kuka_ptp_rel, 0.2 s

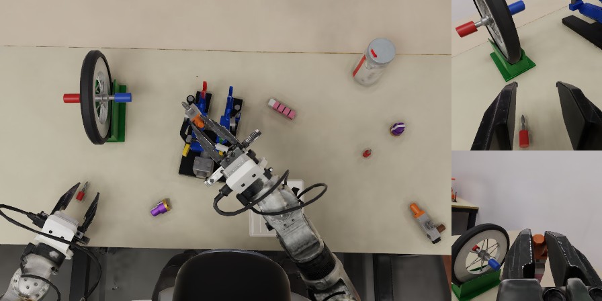R joints -23 -10 27 -32 3 18 10, 291 56 228, 65 71 25, 67 -70 25, 12. L joints 37 83 -25 -1 -46 -59 6, 202 255 76, 91 -33 -26, -39 -88 -25, 31. Camera 72 8 938, 25 1 -97, 5 -100 0

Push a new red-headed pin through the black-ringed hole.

R: PTP_REL {A1 0.06, A2 0.17, A3 -0.08, A4 0.09, A5 -0.23, A6 -0.04, A7 0.16}
R: GRIP(0.0)
L: PTP_REL {A1 0.45, A2 0.98, A3 -2.13, A4 1.80, A5 -10.29, A6 0.85, A7 -9.85}
L: GRIP(32.3)
